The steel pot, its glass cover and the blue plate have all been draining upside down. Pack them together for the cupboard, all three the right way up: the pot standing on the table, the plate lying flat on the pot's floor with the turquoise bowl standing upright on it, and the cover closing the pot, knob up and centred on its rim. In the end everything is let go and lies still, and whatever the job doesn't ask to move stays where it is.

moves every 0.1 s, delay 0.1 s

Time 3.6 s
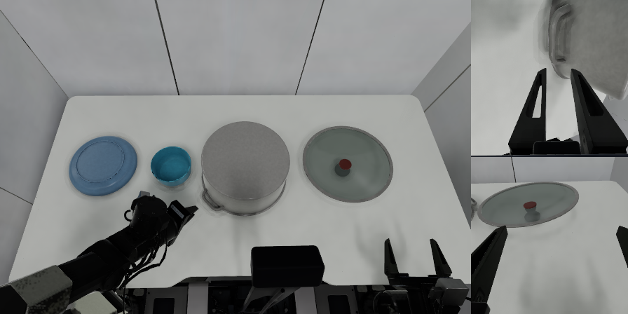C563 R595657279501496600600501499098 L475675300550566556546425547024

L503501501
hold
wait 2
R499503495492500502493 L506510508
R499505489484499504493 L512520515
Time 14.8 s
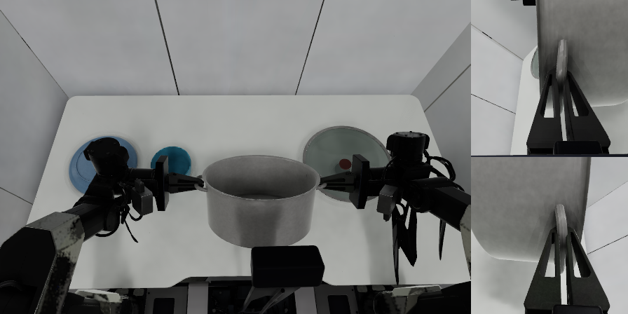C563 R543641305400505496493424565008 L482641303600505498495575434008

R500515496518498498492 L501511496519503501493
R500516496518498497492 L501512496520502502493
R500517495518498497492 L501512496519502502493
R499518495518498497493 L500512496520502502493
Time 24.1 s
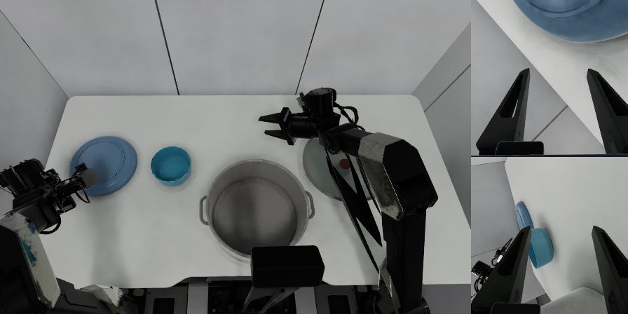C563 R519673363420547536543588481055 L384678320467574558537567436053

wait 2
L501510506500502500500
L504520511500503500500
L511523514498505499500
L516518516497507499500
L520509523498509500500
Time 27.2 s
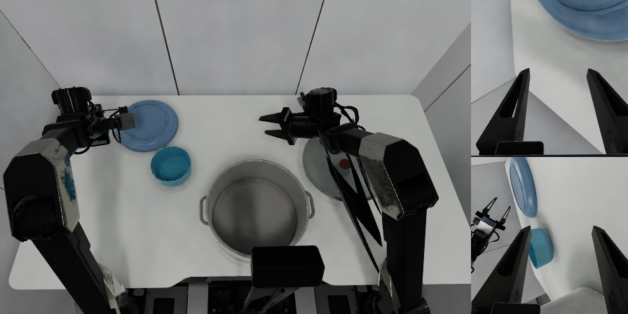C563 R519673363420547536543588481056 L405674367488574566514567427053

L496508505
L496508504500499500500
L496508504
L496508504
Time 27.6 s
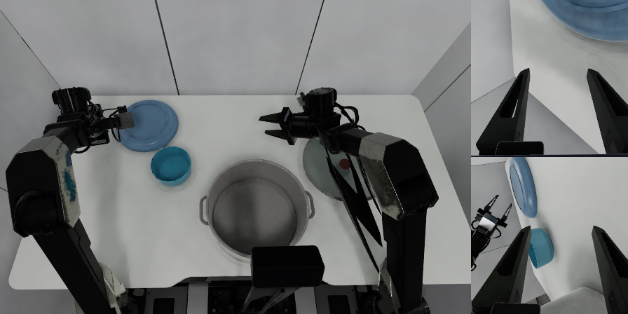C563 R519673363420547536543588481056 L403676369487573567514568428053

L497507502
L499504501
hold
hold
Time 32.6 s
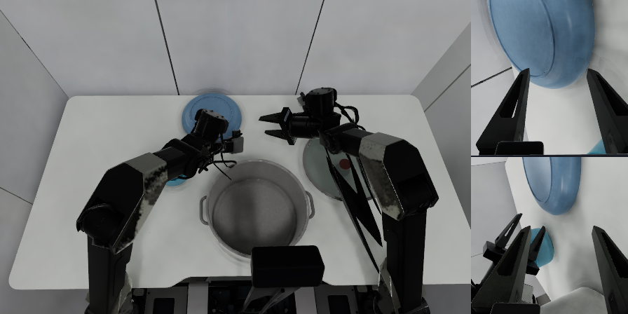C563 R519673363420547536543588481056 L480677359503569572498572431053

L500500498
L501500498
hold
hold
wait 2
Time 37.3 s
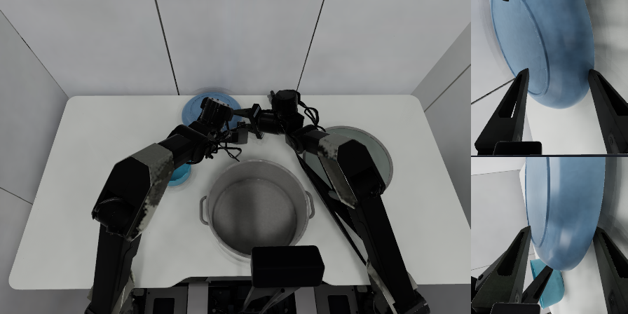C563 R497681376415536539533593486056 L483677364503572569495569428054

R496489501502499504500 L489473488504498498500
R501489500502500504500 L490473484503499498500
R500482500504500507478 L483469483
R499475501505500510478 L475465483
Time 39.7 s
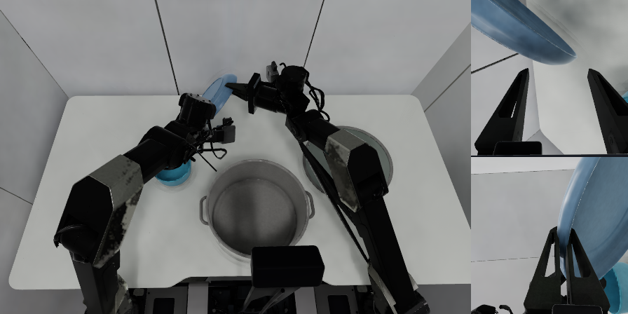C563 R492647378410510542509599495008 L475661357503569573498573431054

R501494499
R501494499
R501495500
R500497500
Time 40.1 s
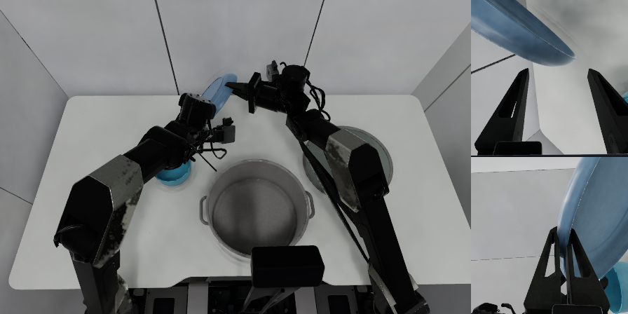C563 R492646378409509541508600496008 L475661357503569573498573431054

hold
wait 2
R510497490503501495492 L493502489494503501500
R521493480507501491492 L485504477488505502500
R522488480506501493492 L484499479490503502500
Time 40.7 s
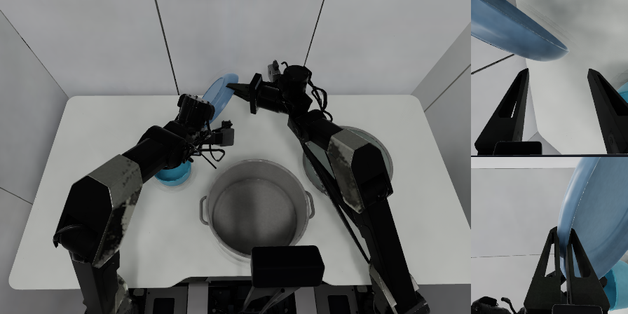C563 R494646375410512541513599500008 L473664353504574567495567426054

R523487480506502493492 L485496479492503501491
R525493477507502491492 L485498475489505501491
R522495480505502492492 L484498478490504501495
R523493480505502492492 L484498479491504502494
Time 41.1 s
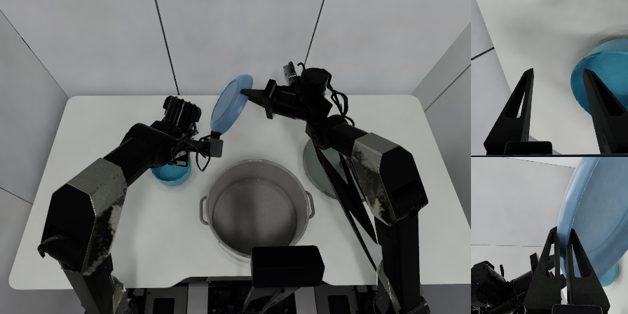C563 R503642367412517544524597511008 L467665344506584554488554417046

R524494477506502491492 L484499476489505502494
R522494480505502493492 L486499479491503501500
R522493480505502492492 L485499479491503501494
R525495477506502490492 L483500474488505502495
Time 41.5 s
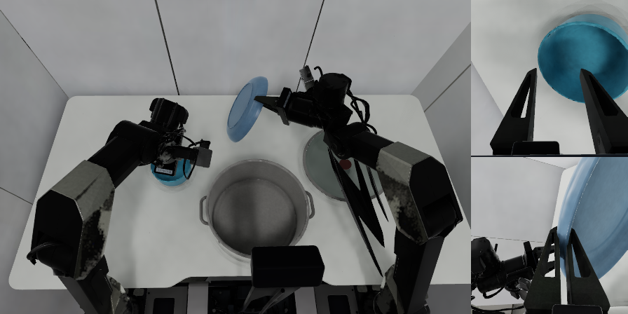C563 R512639359415522547534592519008 L462666335506592540481540410039

R522494479505501492492 L485499479490504502500
R512496489520496486492 L485499479490504501494
R504502498535490477492 L482501473487505502494
R501504500524493483492 L485500480491503502500
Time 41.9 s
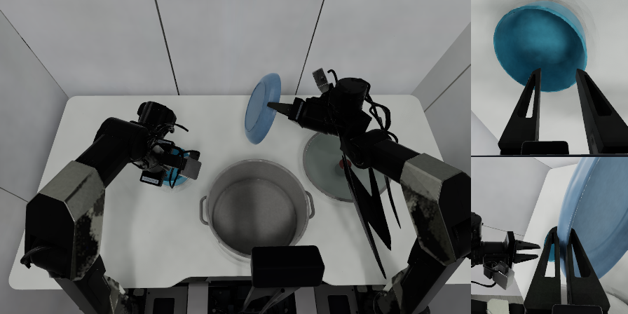C563 R519636353417525550549576544008 L455667324506597522473523407032

R500504500525492482492 L494498493
R500504500538488475492 L500497499
R500502501542487473492 L500498500
R500503501543487472492
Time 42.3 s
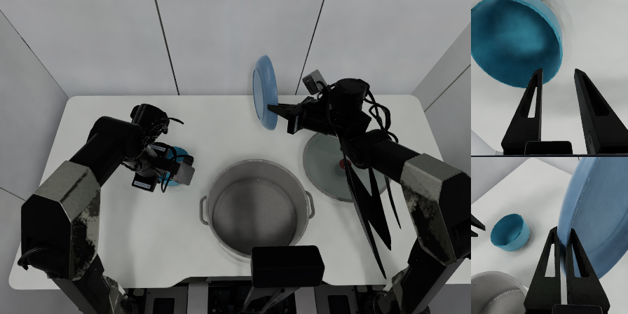C563 R519637353417525550555526579008 L453668321505598516471517406030

R500503501542487472492
R500503500542487473492 L501498500
R500503500542487473492
R500503501542487472492
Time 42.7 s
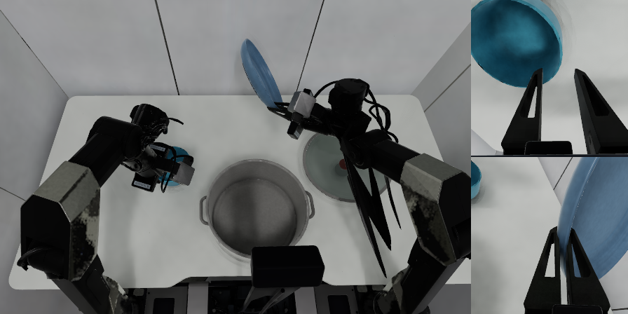C563 R519637353417525549532449580008 L453667321505598517471518406030

R503507486525489480492
R505510472508491487492
R505508472503494491492
R505508471502494491492
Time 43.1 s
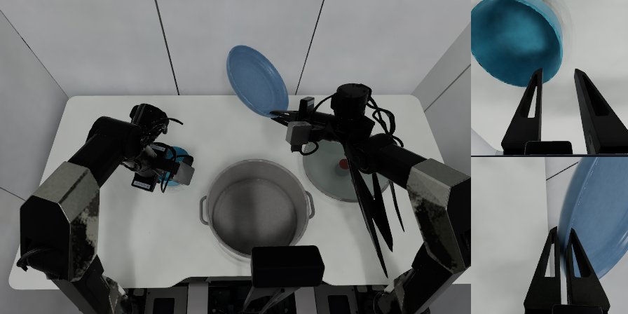C563 R521639348417531546504421561008 L453667321506598517471518406030

R505511466503492488492
R504508471502493491492
R504508471502493491492
R505511467503492488492
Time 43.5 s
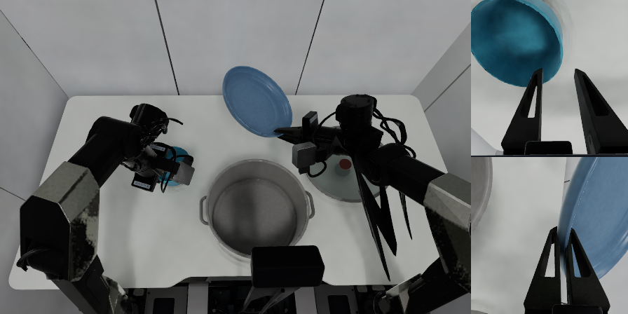C563 R523642337418540540487418556008 L453667321506598517471518406030

R504508471502493491492
R505508471502493491492
R506512467503492488492
R505509471502494491492
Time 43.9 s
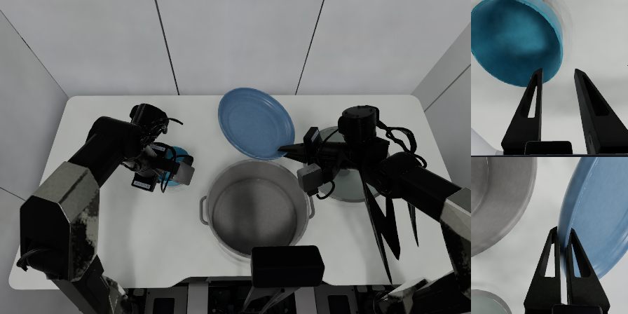C563 R525645327419548534472418550008 L453667321506598517471518406030

R504508471502493491492
R506512467503492488492
R505509471502493490492
R505508471503493491492
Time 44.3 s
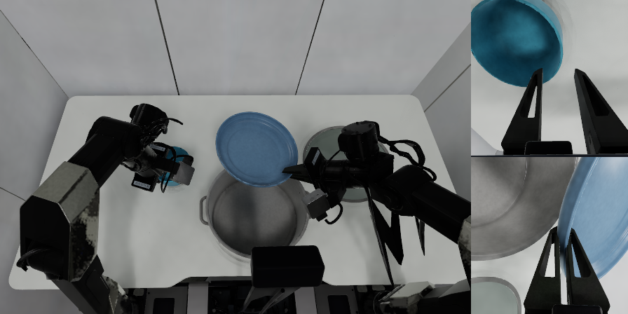C563 R528649314425559528453422541008 L453667321506598517471518406030

R505511471503493490492
R505509471502493491492
R503506482501496494492
R502506486501497495492
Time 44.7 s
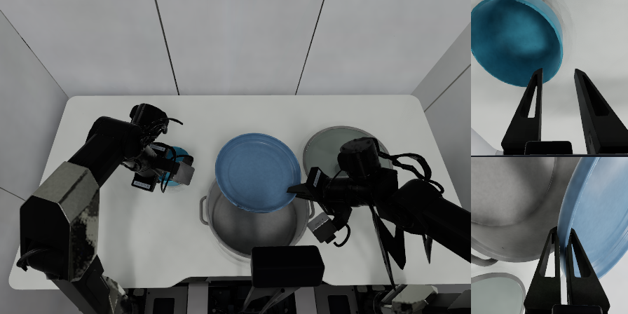C563 R530652304430567524441426533008 L453667321506598517471518406030

R502506485501496494492
R503506485501496495492
R503505487501497496492
R503505490500498496492
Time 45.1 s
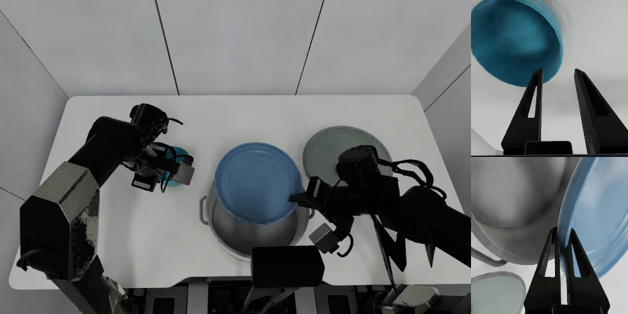C563 R531653299432570523436429528008 L453667321506598517471518406030

R502504490500498496492
R502505491500498496492
R502504491501497497492
R502504491501498497492
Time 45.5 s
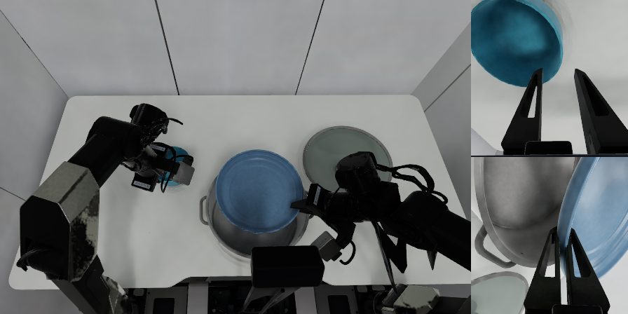C563 R531654296435572522432431526008 L453667321506598517471518406030

R501504494
R501503496
R501503499
R501503499
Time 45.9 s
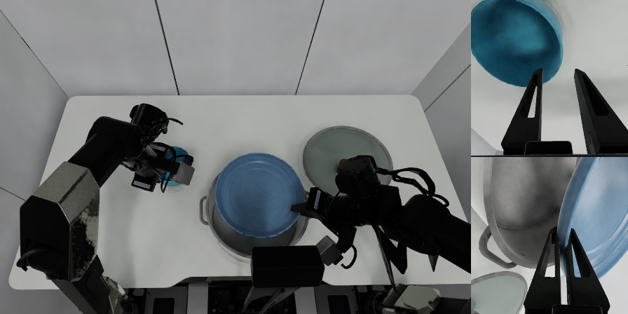C563 R532654295436573522431432524008 L453667321506598517471518406030

R501503499
R501503499
R501502499
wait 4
R500500512 L499513501
R501500525 L498526502
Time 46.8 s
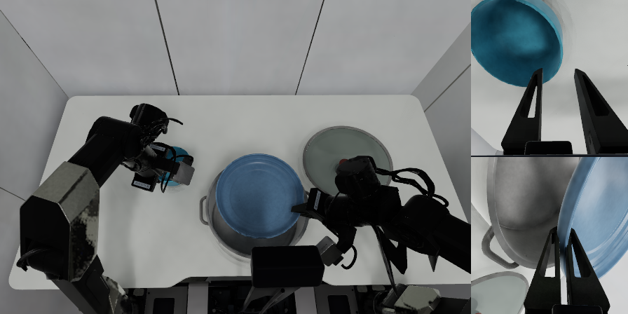C563 R532655295436574522430432523008 L453668321506598518471519406030

R501501534 L497531499
R501501534 L497528499
R496513523496501492492 L499524500498500500492
R492525512493501485492 L500522501498500500492
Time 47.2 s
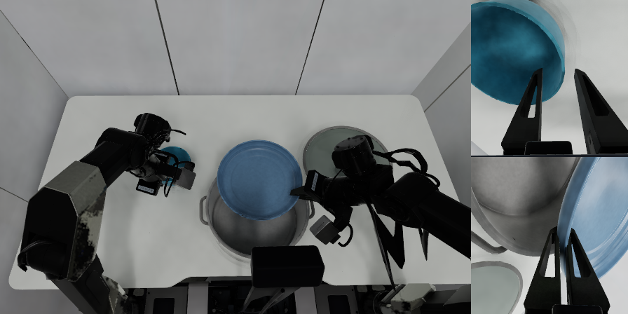C563 R532655305437574522430433523008 L453676322506598519471520406030

R491531504492499482492 L499515500498500500473
R493531502493499482492 L499508499499500501477
R497537500490500479491 L497491493502500500491
R497536499489500480490 L496480488504500499500
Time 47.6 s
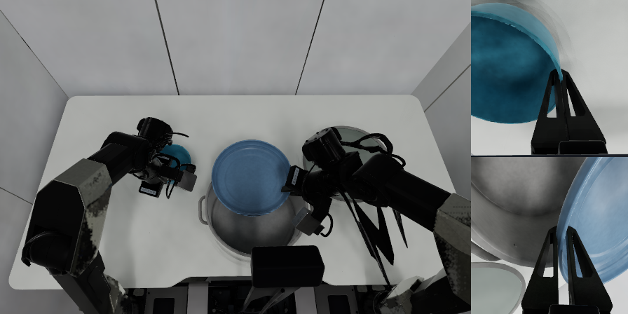C563 R529663309454587518417451527012 L453681322506598518471519406004

R498528498491500485488 L496479489505499498500
R504531495490500483487 L498488494503500499500
R509532494490501480486 L499497497
R510529495491501482485
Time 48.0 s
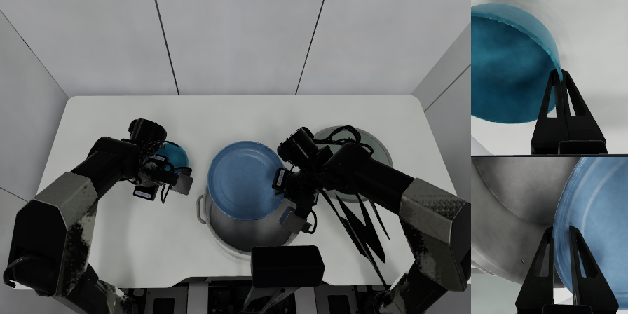C563 R527669309470595512410468529017 L452675320508597523472524407004

R510526496491501484490
R508520498493501486490 L499502499
R503514500495501489500 L499501499
R501508499497500493500
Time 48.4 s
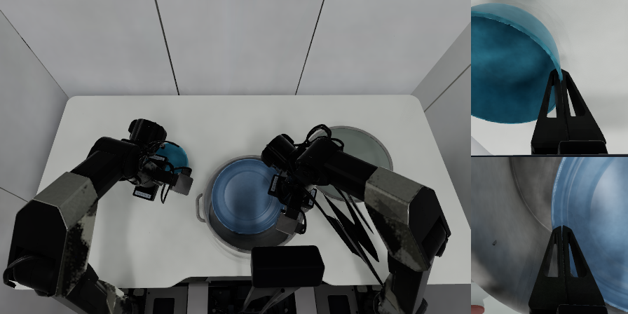C563 R531677307490599503406490532004 L452675320508597522471524407004

R501507499497500493505
R503508499497500491505
R503510499496500490500
R502508499496500492500
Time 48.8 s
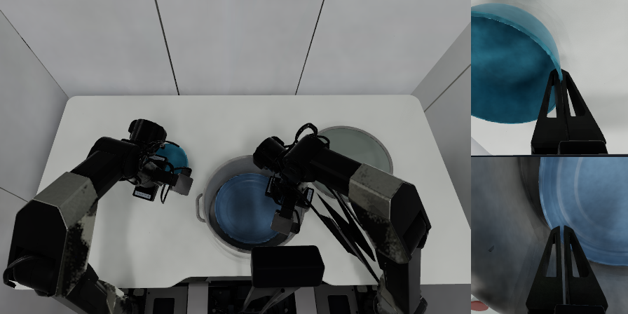C563 R532680307502600499405502532007 L452675319508597522471523407004

R500505500498500496500
R500502500
hold
hold
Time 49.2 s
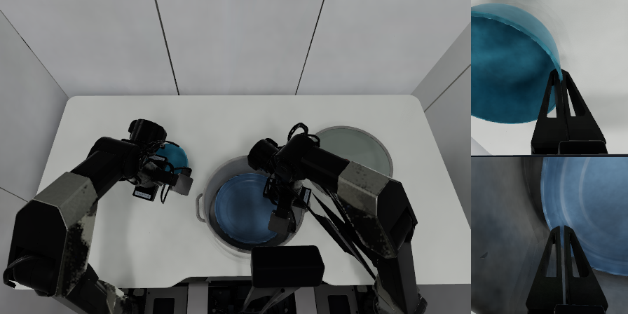C563 R532681307507600497406508532007 L452675319508597522471523407004

R501501500500500499513
R501501500500500499513
R500501500499500500507
hold
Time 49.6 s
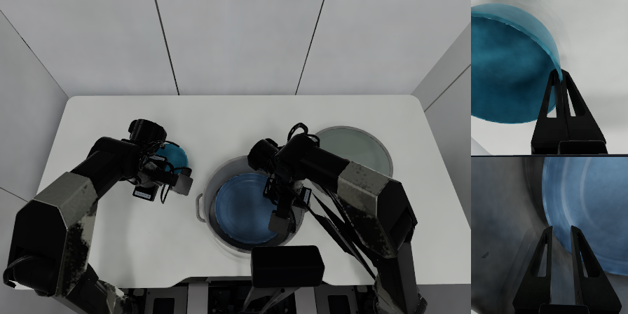C563 R532681307508600497406508532019 L452675319508597522471523407004

hold
hold
R501485500502500504500
R501470500503500509500
R501459500505500512500
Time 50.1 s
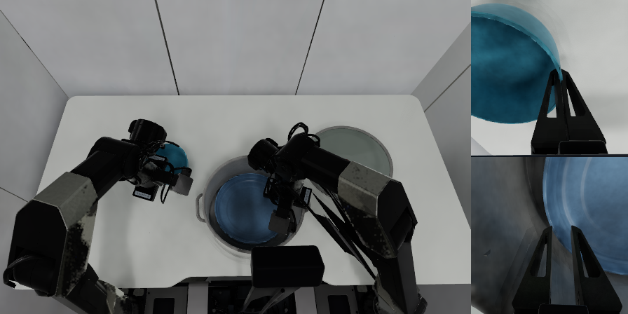C563 R532679307506600497405506532019 L452675319508597522471523407004

R501471501504501509500
R505474499504501509500
R509471497504501511500
R511465497505501512500
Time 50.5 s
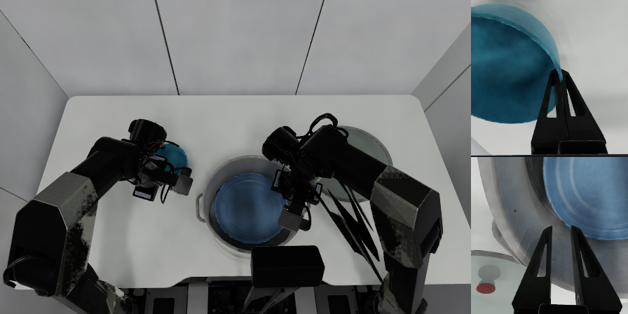C563 R533668306492600502406492533019 L452675319508597522471523407004

R515473498502506511500
R519484498498511509500
R522494499494516506500
R521499499493518504500
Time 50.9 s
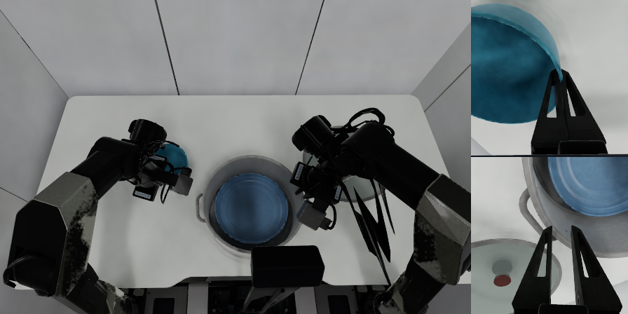C563 R539659306479598504412480542019 L452675319508597522471523407004

R520501499493518504500
R519502498492517505500
R519502499492517505500
R519502499493518504500
